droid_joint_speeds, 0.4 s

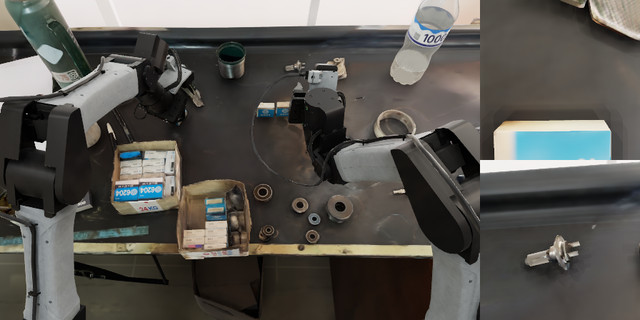R joints 26 121 61 44 24 10, 525 -129 102, 97 1 -25, 0 -100 -5, 45. L joints -11 133 105 -41 5 14, 516 191 21, 32 -16 -93, -45 -89 0, 35. Camera -3 0 708, 49 3 -87, 2 -100 -3

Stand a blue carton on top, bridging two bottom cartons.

[-0.10, -0.30, -0.05, -0.29, -0.08, 0.15, 0.54, -0.01, -0.06, 0.17, -0.02, 0.00, 0.01, 0.69]
